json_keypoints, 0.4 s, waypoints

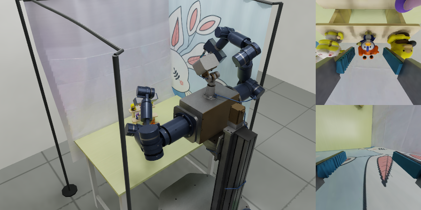R 378 -398 491, 55 1 -84, 84 1 55, 92. L 607 5 193, 67 -21 -71, 30 95 0, 57. Camera -773 1010 1345, 63 -53 -56, -64 -77 0
{"right": {"points": [312.0, -399.7, 591.6, 331.3, -398.7, 460.6, 424.6, -397.7, 522.0]}, "left": {"points": [526.5, 30.3, 278.5, 618.3, 42.1, 193.1, 595.5, -31.2, 193.0]}}

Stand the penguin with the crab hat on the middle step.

{"right": {"points": [312.0, -399.5, 591.5, 331.5, -398.7, 460.6, 424.6, -397.6, 522.1]}, "left": {"points": [533.4, 29.3, 269.5, 620.0, 21.9, 184.7, 609.2, -12.8, 184.6]}}
